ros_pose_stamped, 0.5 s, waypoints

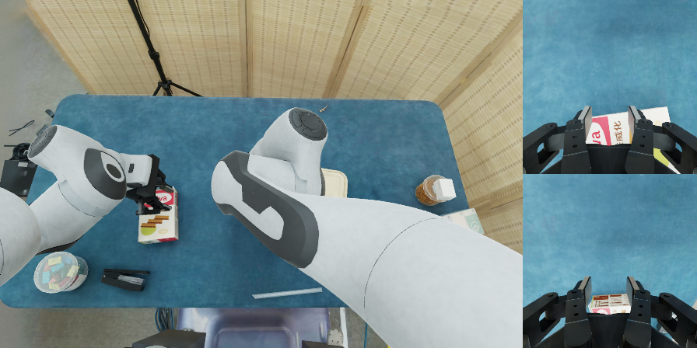R 455 74 169, -3 36 -93, -99 -10 -1, 41. L 430 279 117, 3 -38 -93, -100 -9 0, 41. Camera 209 17 840, 40 1 -92, 9 -100 2
right_pose: {position: {x: 0.4548, y: 0.0744, z: 0.1688}, orientation: {x: -0.729, y: 0.659, z: 0.134, w: 0.126}}
right_gripper: {position: 0.0412}
left_pose: {position: {x: 0.4303, y: 0.2790, z: 0.1172}, orientation: {x: 0.723, y: -0.663, z: 0.143, w: 0.129}}
left_gripper: {position: 0.0413}

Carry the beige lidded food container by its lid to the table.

right_pose: {position: {x: 0.4868, y: -0.0945, z: 0.2172}, orientation: {x: -0.700, y: 0.691, z: 0.127, w: 0.126}}
right_gripper: {position: 0.0414}
left_pose: {position: {x: 0.4836, y: 0.1430, z: 0.1208}, orientation: {x: 0.704, y: -0.686, z: 0.130, w: 0.128}}
left_gripper: {position: 0.0415}
